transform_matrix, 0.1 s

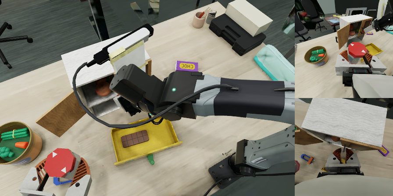R 338 -14 159, 65 15 -74, 22 -98 0, 23. L 219 209 165, 78 -53 -32, -57 -82 0, 63. Camera 66 58 659, 41 -21 -89, -46 -89 0
right matrix: 0.727 0.216 0.651 0.338 0.158 -0.976 0.148 -0.014 0.668 -0.005 -0.744 0.159; gripper: 0.023
left matrix: 0.266 -0.565 0.781 0.219 -0.185 -0.825 -0.535 0.209 0.946 -0.002 -0.324 0.165; gripper: 0.063

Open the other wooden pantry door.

right matrix: 0.728 0.216 0.651 0.338 0.158 -0.976 0.148 -0.014 0.667 -0.005 -0.745 0.159; gripper: 0.018
left matrix: 0.265 -0.567 0.780 0.219 -0.184 -0.824 -0.536 0.209 0.947 -0.001 -0.322 0.165; gripper: 0.048
